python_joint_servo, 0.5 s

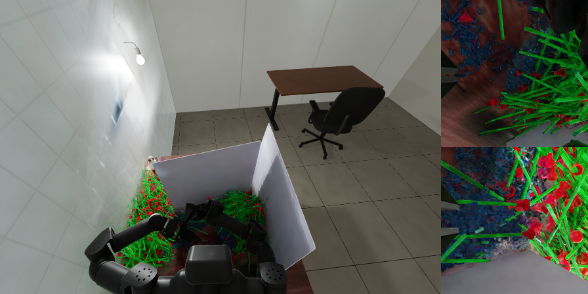R joints -51 -4 69 -79 -3 51 43, 456 157 96, 12 53 -84, 99 -1 13, 21. L joints -58 68 -73 -125 126 52 25, 274 100 186, -4 -60 -80, -45 -70 55, 3. Camera -60 -59 1338, 69 3 -73, 2 -100 -2
right.servo_j([-0.893, -0.072, 1.197, -1.374, -0.044, 0.891, 0.744])
right.gripper.move(0.021)
left.servo_j([-1.004, 1.192, -1.268, -2.176, 2.195, 0.906, 0.435])
left.gripper.move(0.003)

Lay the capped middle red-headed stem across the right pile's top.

right.servo_j([-0.828, -0.056, 1.180, -1.364, 0.088, 0.859, 0.847])
right.gripper.move(0.022)
left.gripper.move(0.000)
